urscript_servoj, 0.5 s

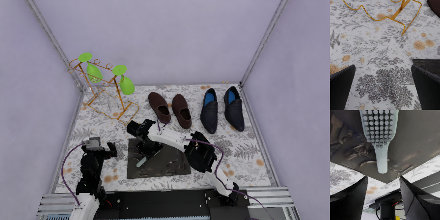R joints 58 129 110 -71 -1 106, 208 94 72, 0 1 -100, -74 -68 0, 51. L joints -2 24 2 9 -2 -6, 259 301 112, 98 1 -20, 3 -100 8, 91. Camera -123 -7 973, 56 -1 -83, -2 -100 0
servoj([1.0093, 2.2512, 1.9246, -1.2344, -0.0115, 1.8415]) # right
rq_move(113) # right
servoj([-0.0322, 0.4118, 0.0426, 0.1605, -0.0333, -0.1083]) # left
rq_move(0) # left

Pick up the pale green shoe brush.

servoj([1.0062, 2.2667, 1.8410, -1.1101, 0.0183, 1.8463]) # right
